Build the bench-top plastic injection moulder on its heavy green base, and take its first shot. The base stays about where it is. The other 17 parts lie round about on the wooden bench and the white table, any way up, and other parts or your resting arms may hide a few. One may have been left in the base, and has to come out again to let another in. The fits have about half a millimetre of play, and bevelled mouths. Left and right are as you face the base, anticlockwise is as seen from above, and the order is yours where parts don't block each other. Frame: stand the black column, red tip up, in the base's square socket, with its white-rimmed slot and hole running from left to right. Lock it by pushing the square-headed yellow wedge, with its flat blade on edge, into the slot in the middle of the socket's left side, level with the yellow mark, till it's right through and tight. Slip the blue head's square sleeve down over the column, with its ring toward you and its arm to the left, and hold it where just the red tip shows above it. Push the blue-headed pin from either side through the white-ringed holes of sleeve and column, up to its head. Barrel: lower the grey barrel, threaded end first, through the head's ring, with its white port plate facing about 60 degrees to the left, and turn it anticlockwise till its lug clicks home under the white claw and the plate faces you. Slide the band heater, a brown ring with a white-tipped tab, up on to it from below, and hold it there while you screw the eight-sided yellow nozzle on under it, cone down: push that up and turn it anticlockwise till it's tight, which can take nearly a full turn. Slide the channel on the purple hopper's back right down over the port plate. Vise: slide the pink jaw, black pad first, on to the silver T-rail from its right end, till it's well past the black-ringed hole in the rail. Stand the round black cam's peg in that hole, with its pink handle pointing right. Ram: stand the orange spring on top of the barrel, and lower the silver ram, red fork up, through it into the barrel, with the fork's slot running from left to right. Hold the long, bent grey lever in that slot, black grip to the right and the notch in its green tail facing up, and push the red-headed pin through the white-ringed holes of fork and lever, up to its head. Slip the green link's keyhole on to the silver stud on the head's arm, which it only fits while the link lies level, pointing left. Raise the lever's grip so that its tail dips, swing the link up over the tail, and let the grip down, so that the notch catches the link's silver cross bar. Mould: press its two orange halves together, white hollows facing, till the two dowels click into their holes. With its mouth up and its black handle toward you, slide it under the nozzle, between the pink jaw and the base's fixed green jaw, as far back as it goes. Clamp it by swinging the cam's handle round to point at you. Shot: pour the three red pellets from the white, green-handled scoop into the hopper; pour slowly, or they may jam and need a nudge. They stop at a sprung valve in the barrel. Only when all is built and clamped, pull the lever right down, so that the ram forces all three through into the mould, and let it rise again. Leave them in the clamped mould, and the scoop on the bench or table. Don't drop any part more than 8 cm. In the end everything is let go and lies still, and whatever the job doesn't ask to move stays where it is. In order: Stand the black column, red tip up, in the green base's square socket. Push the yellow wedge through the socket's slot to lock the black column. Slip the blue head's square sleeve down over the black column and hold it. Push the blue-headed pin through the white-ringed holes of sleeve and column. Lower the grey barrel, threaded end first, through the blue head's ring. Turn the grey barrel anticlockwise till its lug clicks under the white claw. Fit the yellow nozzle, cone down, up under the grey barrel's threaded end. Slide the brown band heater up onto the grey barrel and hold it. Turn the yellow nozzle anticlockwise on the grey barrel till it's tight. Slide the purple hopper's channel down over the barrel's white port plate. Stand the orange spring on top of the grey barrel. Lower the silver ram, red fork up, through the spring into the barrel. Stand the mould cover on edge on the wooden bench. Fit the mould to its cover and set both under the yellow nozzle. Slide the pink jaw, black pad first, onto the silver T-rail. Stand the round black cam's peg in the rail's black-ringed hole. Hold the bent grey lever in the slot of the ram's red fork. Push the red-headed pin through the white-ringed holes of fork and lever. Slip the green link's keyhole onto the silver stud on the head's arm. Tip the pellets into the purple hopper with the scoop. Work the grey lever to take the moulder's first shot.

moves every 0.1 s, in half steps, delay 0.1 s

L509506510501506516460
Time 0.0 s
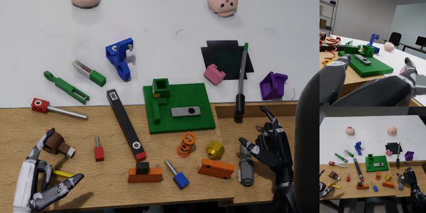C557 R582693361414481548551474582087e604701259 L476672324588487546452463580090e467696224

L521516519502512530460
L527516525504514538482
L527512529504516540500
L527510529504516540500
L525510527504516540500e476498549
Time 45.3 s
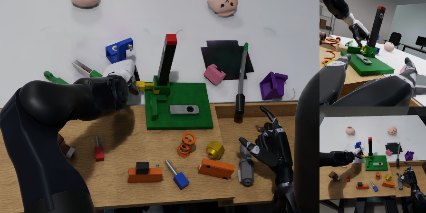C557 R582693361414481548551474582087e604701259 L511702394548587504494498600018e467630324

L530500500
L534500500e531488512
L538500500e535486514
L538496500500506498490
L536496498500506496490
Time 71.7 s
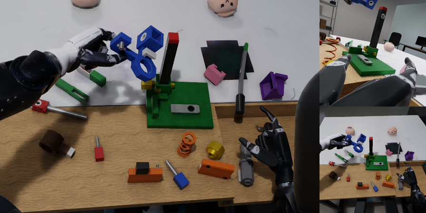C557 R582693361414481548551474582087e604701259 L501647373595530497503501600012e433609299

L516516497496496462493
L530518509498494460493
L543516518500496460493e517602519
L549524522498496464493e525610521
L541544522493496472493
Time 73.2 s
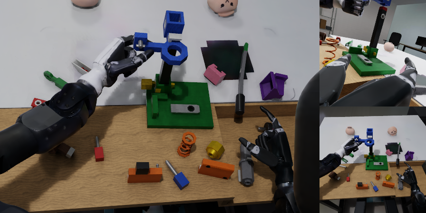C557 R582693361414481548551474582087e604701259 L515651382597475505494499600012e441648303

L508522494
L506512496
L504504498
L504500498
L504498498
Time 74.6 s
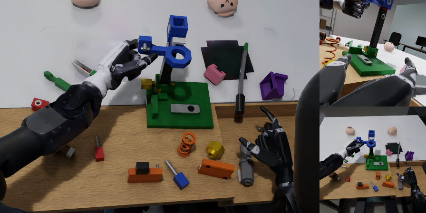C557 R582693361414481548551474582087e604701259 L517654382597477506495505600012e443652303

L498510498
L502528496
L502522498
L502518498
L500516500500500500493e508530490
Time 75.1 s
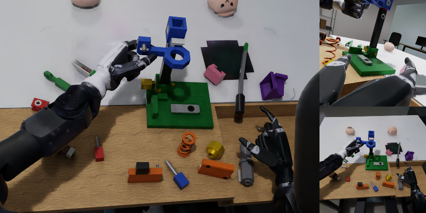C557 R582693361414481548551474582087e604701259 L516656382597478507494505600012e443655301

L500514498e511532489
L500514498
L502516496
L500508500
hold
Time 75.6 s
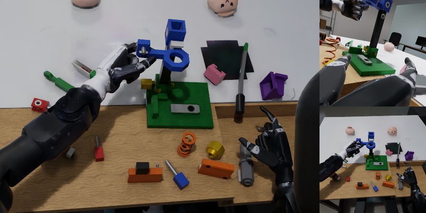C557 R582693361414481548551474582087e604701259 L516657381597478506494505600012e444659300

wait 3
L500498498
L498496498500500498493
L496504502502500498493
L496512504504500498493
L500512502504498502493e512524493
L504510500502498506493e510520495
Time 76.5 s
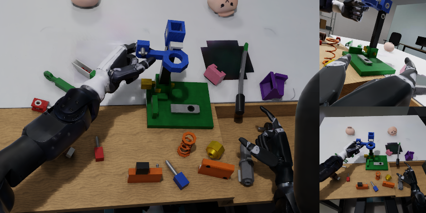C557 R582693361414481548551474582087e604701259 L516658382597478506495503600012e445660300

L502510498496500504493
L500512496492500504493
L498512498490498499493
L494512500492498496493
L496518502496500494493
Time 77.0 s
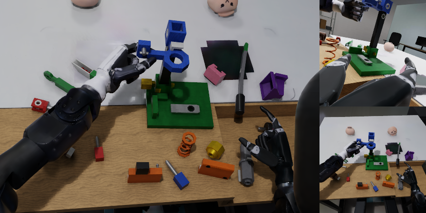C557 R582693361414481548551474582087e604701259 L516659382598479507494504600012e446662299

L498522504500500492493
L500524504504498496493
L504526500504498500493e518532491
L502518498502500504493e510522491
L500518494498500506493
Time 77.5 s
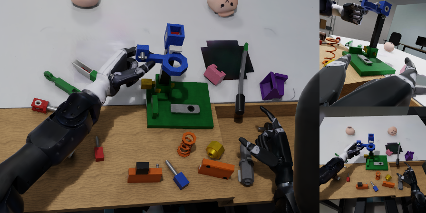C557 R582693361414481548551474582087e604701259 L516662382597477506494501600012e448665298

L498514496494500506493
L494514500490498505493
L498516502490500499493
L502522502490500496493
L504524500496500494493
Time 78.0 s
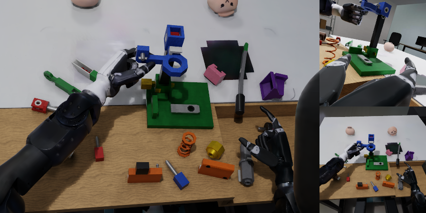C557 R582693361414481548551474582087e604701259 L516662382597478506494503600012e448666298

L500526498502498494493
L500524498
L500516500498500502493
L498504500500500506493e502508494
Le502506494
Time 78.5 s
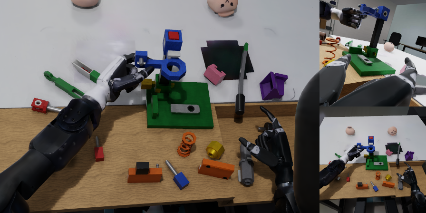C557 R582693361414481548551474582087e604701259 L516667382597477507494504600012e449669297

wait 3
L498504500
L500508500
L500512500
L502512500
L502508498
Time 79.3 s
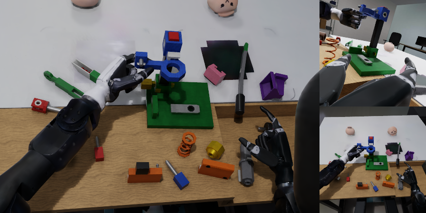C557 R582693361414481548551474582087e604701259 L516667382597478507494504600012e450670296

L502506498
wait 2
L500504498
L500504500
L500506500
L500506500
hold
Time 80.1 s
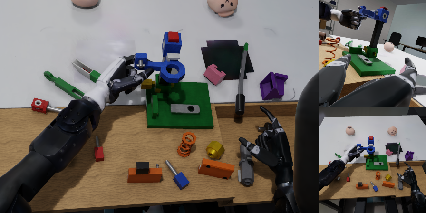C557 R582693361414481548551474582087e604701259 L516668382597478507494504600012e450670296

hold
hold
hold
R490490492505500484461
R481478485511500471461
R479472479516500465483
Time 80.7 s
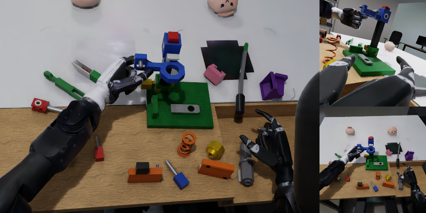C557 R580692361413485547549468581058e604701258 L516669382597478507494504600012e450671296

R481476479514500465500
R481480479516500465500
R481482477518500465500
R481486477520500467500
R481484477522500467500
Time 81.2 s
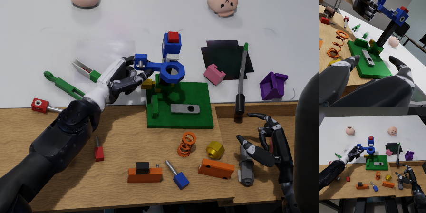C557 R574687356412506546535444575048e606701256 L516669382597478507494504600012e450671296

R481488479522500467500e542494492
R481488477522500469500e552492495
R487492477522500465500
R491492480524500465500
R483492477524498469500e546490500
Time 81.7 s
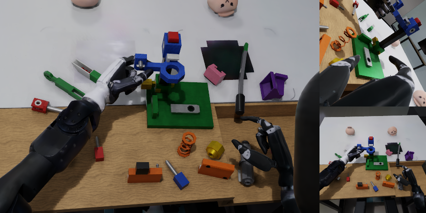C557 R570684352415520549519425563048e612700254 L516669382597478507494504600012e450671296

R481492477525496471500e554488505
R489496479526498467500
R491496482526498467500
R483494477527496471500e544486508
R481496475527496471500e551484513
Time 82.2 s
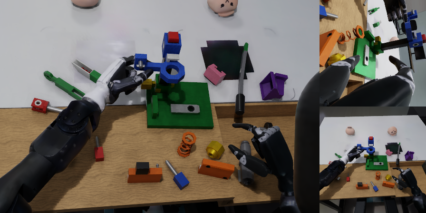C557 R564682346422532553493410543048e621698254 L516669382597478507494504600012e450671296

R491500480528498467500
R493496482528498469500
R485498479527494471500e543482516
R483498477527494473500e549478522
R491500482530496469500
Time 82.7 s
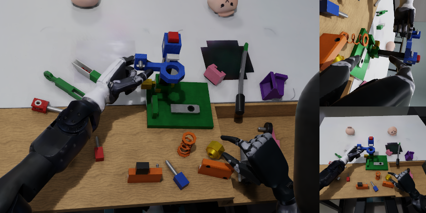C557 R559683340428537558469407521048e629695256 L516669382597478507494504600012e450671296

R491500482531496472500
R487504477529494473500
R485504477527494473500e543476526
R485504477527494473500e547474530
R491504482532494470500
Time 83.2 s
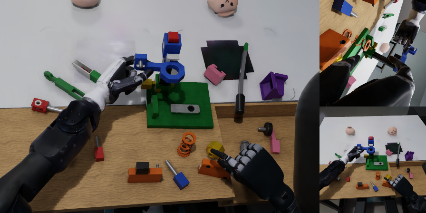C557 R554684334434539565448415498048e636692259 L516669382597478507494504600012e450671296

R493508484531494472500
R487512477529494473500
R487514479529494473500
R487516479527494473500e519486517
R487520481527494473500e519486521
